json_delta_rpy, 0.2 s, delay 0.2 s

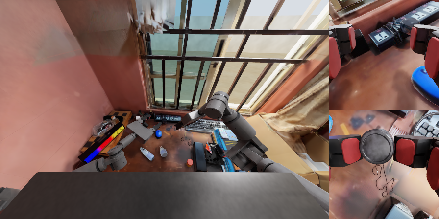R 631 -165 150, 38 17 -91, 42 -91 1, 16. L 715 101 110, 82 -38 -42, -52 -80 -29, 106. Base. Head 0 43. Camera 134 -1 796, 73 0 -68, 0 -100 0

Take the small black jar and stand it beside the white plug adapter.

{"right": {"grip": 0.06}, "left": {"position": {"x": -41.8, "y": -39.6, "z": 20.9}, "rotation": {"roll": 1.2, "pitch": -2.7, "yaw": -9.2}}}
